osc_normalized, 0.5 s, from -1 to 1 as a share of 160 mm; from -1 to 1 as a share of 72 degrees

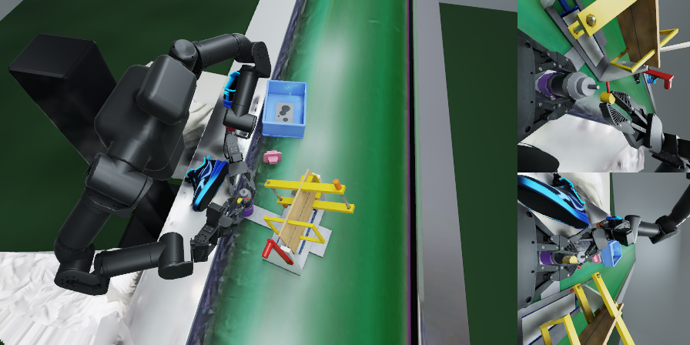R 250 -44 160, 20 90 -38, 97 -22 -1, 23. L 253 3 76, 41 -74 -54, -88 -48 0, 53. Camera 441 -513 1197, -13 50 -86, 97 24 -1

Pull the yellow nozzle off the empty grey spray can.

[0.014, -0.158, -0.414, -0.003, 0.000, 0.164, 1.00, -0.004, -0.002, 0.166, 0.003, 0.002, 0.001, 0.77]
